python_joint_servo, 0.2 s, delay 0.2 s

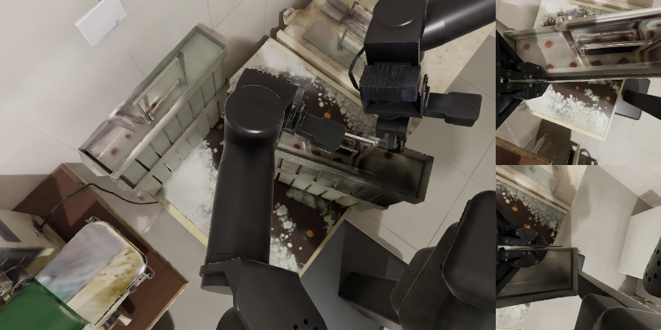R joints 40 -134 -43 -117 -37 -57 90, 216 -202 373, -41 -14 -90, -31 95 -1, 3. L joints -125 13 -118 -81 29 -17 -77, 451 -20 361, 0 1 -100, -25 97 1, 4. Camera 341 192 1065, 16 -21 -96, -79 -62 0
right.servo_j([0.699, -2.341, -0.753, -2.049, -0.642, -0.998, 1.571])
right.gripper.move(0.003)
left.servo_j([-2.182, 0.220, -2.058, -1.412, 0.503, -0.305, -1.344])
left.gripper.move(0.004)

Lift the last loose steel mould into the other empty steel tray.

right.servo_j([0.649, -2.351, -0.694, -2.039, -0.642, -1.051, 1.556])
right.gripper.move(0.000)
left.servo_j([-2.163, 0.202, -2.017, -1.382, 0.500, -0.286, -1.369])
left.gripper.move(0.000)
